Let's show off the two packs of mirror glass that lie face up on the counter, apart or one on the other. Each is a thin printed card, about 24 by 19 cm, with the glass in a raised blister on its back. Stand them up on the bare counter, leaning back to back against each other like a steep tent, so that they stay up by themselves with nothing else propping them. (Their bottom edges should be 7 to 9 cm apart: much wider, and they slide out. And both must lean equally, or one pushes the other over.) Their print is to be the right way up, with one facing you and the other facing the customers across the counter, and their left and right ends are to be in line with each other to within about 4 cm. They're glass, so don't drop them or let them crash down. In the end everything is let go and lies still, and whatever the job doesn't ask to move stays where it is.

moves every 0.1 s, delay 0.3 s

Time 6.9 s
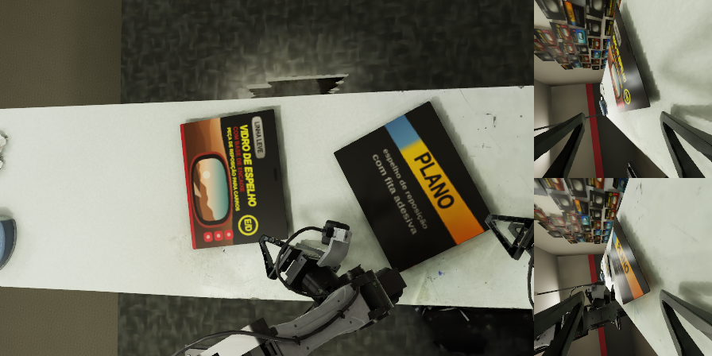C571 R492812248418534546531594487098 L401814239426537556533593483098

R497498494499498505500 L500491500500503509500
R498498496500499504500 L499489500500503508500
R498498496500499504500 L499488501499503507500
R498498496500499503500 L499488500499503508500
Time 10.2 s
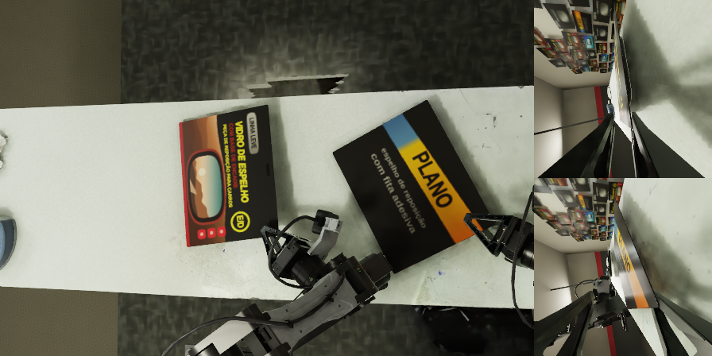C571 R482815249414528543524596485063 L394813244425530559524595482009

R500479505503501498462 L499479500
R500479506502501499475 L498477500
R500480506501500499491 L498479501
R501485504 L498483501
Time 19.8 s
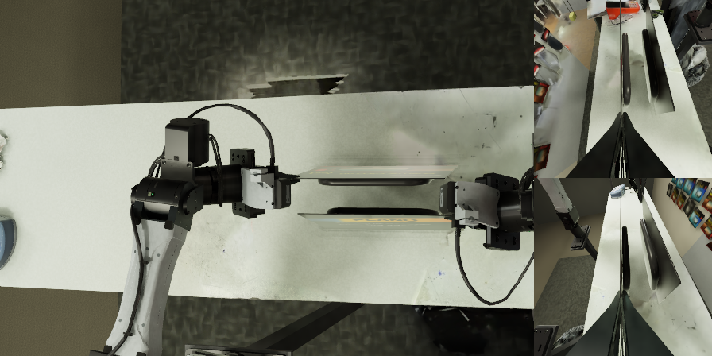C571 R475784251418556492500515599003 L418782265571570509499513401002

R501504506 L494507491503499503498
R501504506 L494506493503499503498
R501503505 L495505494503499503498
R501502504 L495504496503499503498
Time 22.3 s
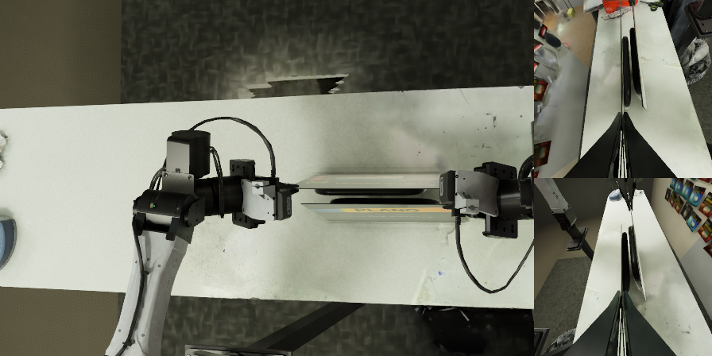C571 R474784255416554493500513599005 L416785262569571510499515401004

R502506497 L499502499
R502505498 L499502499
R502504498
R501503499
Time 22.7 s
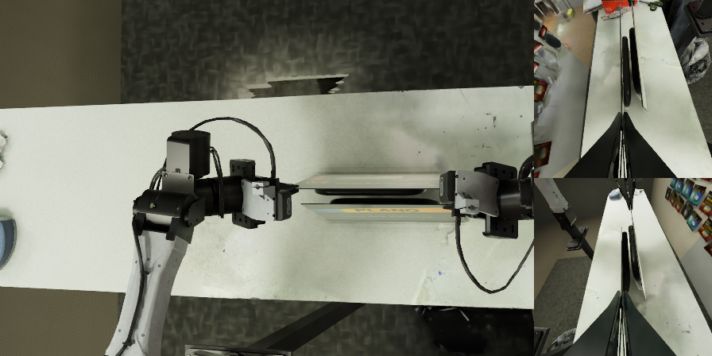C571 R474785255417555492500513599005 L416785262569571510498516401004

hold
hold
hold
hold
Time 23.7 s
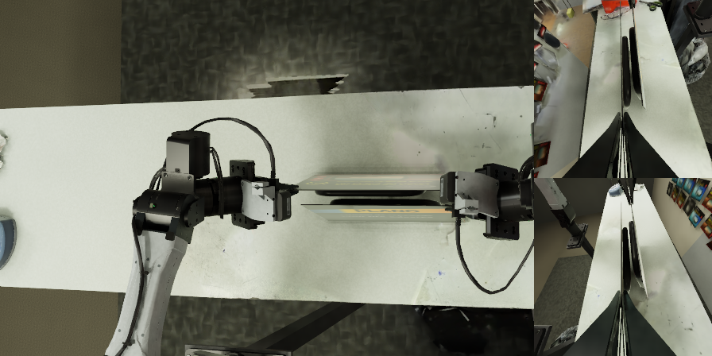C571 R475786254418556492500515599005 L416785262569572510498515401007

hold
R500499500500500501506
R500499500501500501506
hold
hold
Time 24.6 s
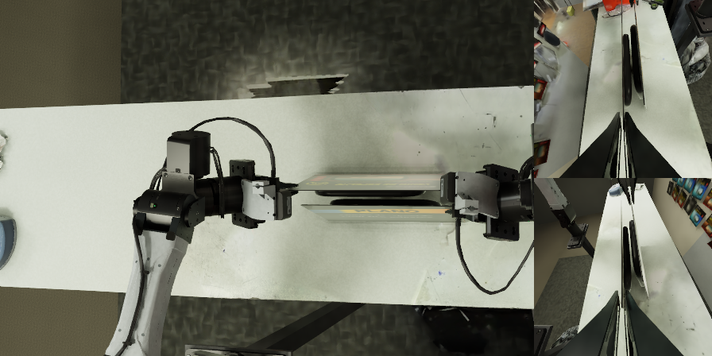C571 R475786254418556491500515599010 L416786262569572510499515401007

R499498501 L500500500500500499505
R499498501
hold
hold
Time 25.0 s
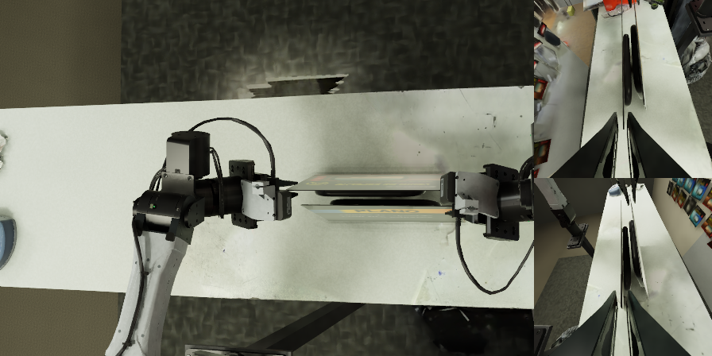C571 R475786254418556492500515599015 L416785262568572510499515401015

R500499500500500500508 L501499500500501500508
R500499500500500500508 L501499500500501500508
R500499500500500500505 L501499500500501500505
hold
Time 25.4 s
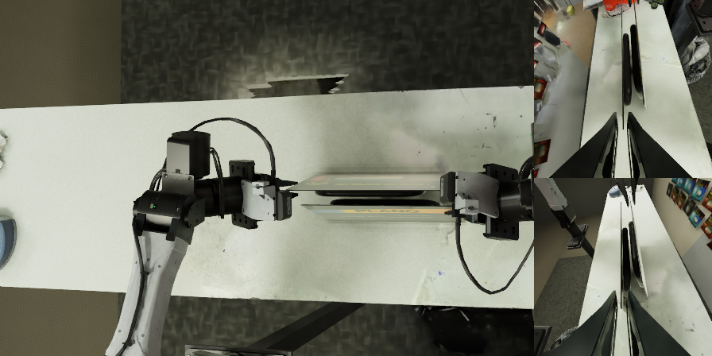C571 R474786254417556492500515599019 L416786262568572510499515401019

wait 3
L500498501
L500498501
L500499501
hold
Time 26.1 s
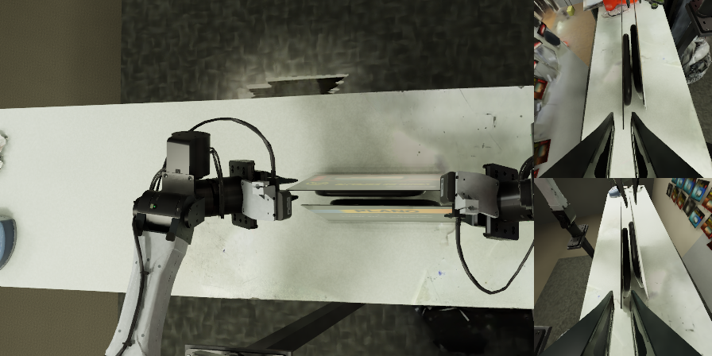C571 R474786254417556492500515599023 L416786262568572510499515401023

hold
hold
R502495501 L496499500
R504490501 L491497500
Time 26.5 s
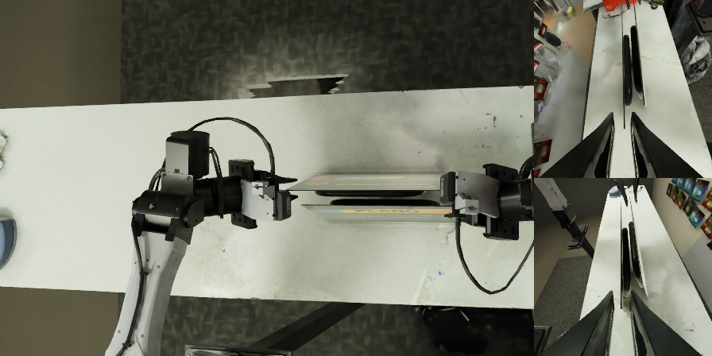C571 R474786254417556492500515599023 L416785262568572511499516401023

R506483502 L485494499
R509480503 L480493499
R511476503 L474491497
R513474502 L472490495
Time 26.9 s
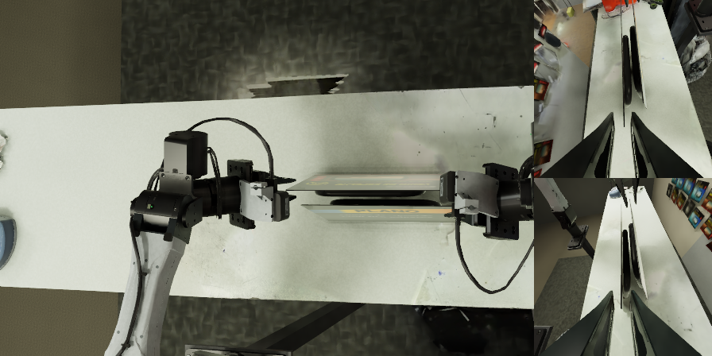C571 R475783255417556492500514599023 L414784262568572511499517401023

R510483499497499499500 L480494494497501499500
R509487501499499499540 L484496492497502499540
R508492504501499499540 L488498491496502499540
R508492509503500499521 L487497493496501499521
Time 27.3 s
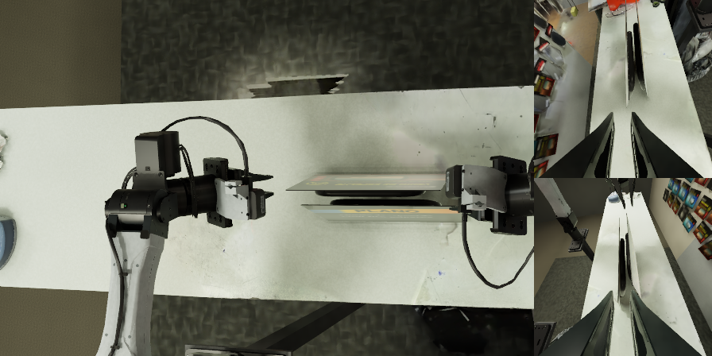C571 R478774257417556495501510599023 L405779263568572514501518402023

R508494509504500499500 L487497495497500499500
R507495508503500498500 L490499495497501498500
R506497507502499498500 L492500495497501498500
R506498507502500498500 L493500496497501498500
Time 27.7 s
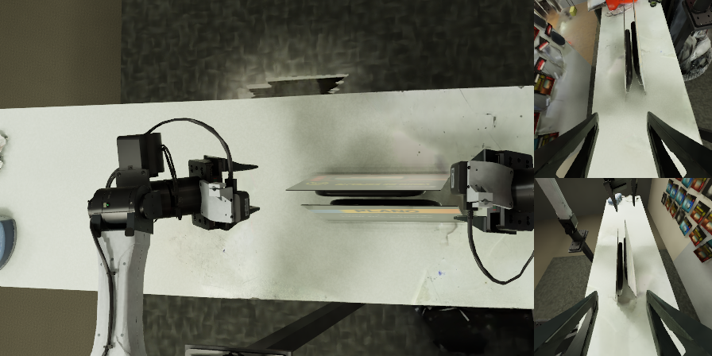C571 R479769259417556497500507600063 L401777262568573513499518402063

R507500506 L494499496497500499500
R507500506501500498500 L494499496497500499500
R507500506502500498500 L494500496497500499500
R506503504 L496501497497500499500
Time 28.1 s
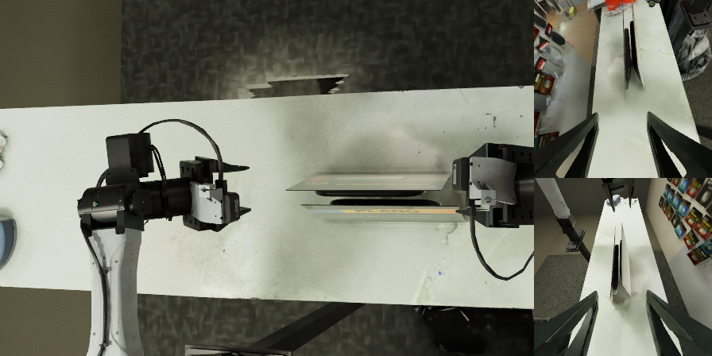C571 R480767261417556498500503600063 L398777262568572512499518402063

R505505502 L498503497497500498500
R504505501 L499503498497500498500
R504505501 L499503498497500498500
R504506501 L499503498497499499500
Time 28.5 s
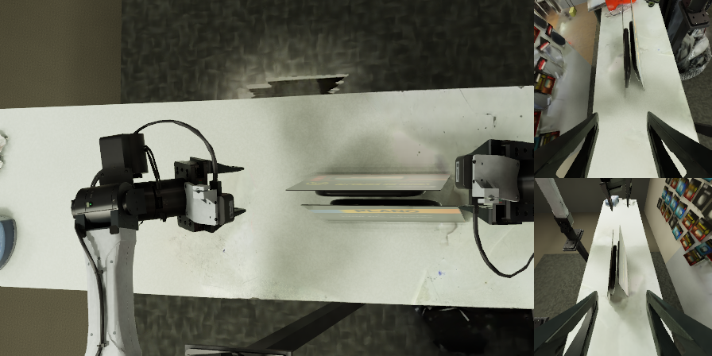C571 R481766263417556500500500600063 L397776261568573512498518402063

R504505501 L500502498497499499500
R503505501
R503505501
R502504501
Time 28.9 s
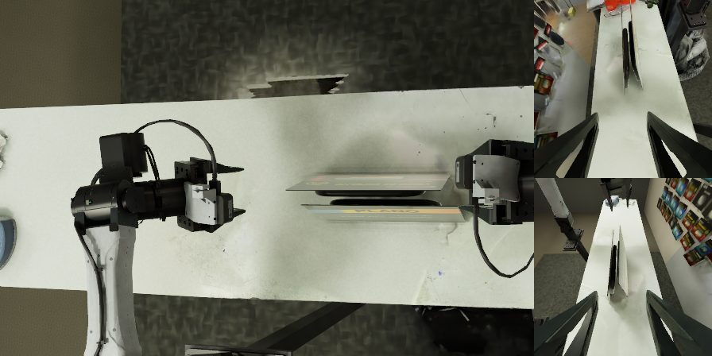C571 R481766263417556500500500600063 L397776261568572511498516401063

R501502500
hold
hold
hold
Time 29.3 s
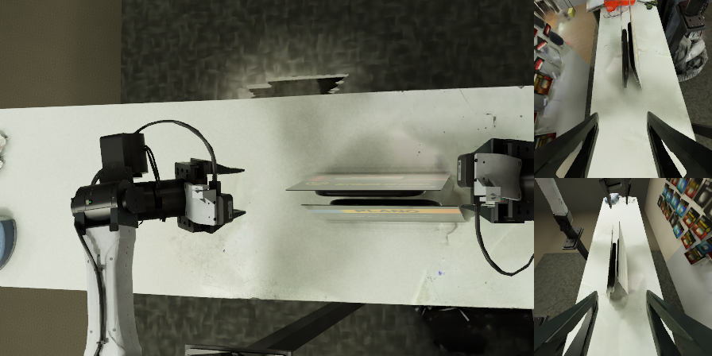C571 R482767263418557499500501600063 L397776261569572510498516401063

hold
hold
hold
hold
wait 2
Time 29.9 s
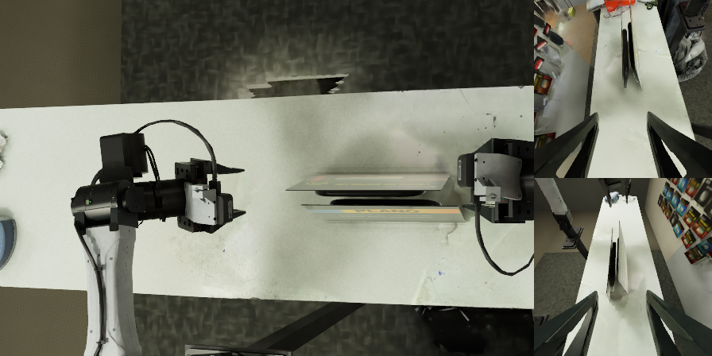C571 R482767263418557499500501600063 L397776261569572510499515401063

hold
hold
hold
hold
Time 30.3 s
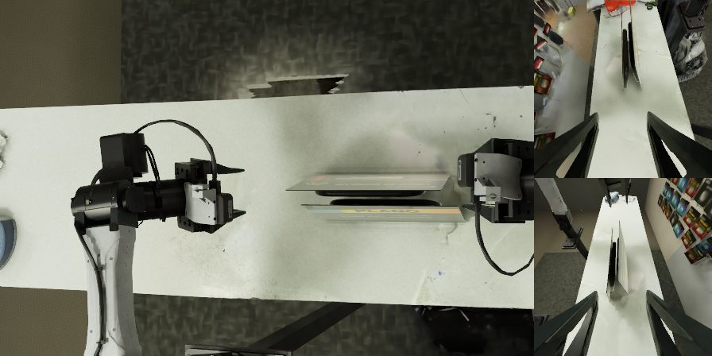C571 R482767263418557499500501600063 L397776261569572510499515401063

done
